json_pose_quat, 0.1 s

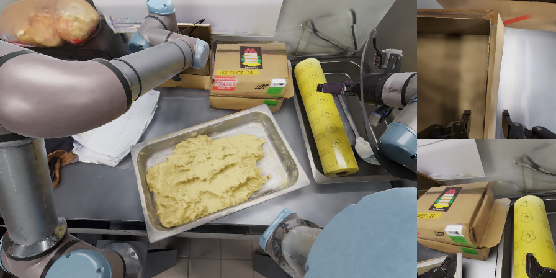R 521 -330 234, 60 37 -71, 23 -93 -29, 87. L 712 177 67, 5 0 -100, -100 0 -5, 43. Camera 81 2 769, 43 4 -90, 4 -100 -3
{"right": {"position": [0.521, -0.330, 0.234], "rotation": [0.179, -0.922, -0.062, -0.337], "gripper": 0.087}, "left": {"position": [0.712, 0.177, 0.067], "rotation": [0.017, -0.707, 0.707, -0.018], "gripper": 0.043}}

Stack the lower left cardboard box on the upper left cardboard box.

{"right": {"gripper": 0.088}, "left": {"position": [0.711, 0.176, 0.059], "rotation": [0.018, -0.707, 0.707, -0.017]}}
